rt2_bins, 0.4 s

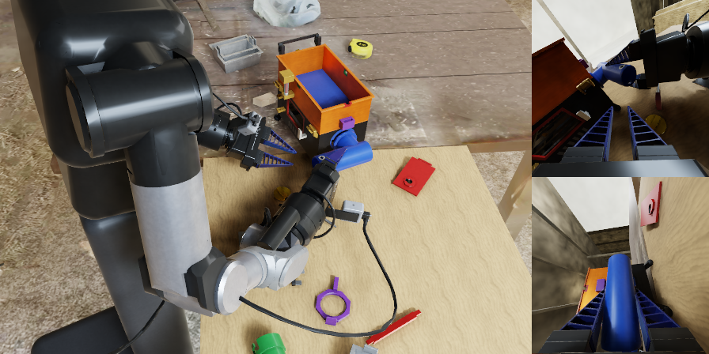R 418 -69 93, 89 45 5, 0 11 -99, 48. L 329 0 76, 76 -59 -28, -65 -66 -38, 28. Camera -108 -718 895, 32 61 -73, 89 -46 0

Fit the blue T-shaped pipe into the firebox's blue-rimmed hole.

0 127 127 129 128 128 128 249 128 128 128 128 128 128 186
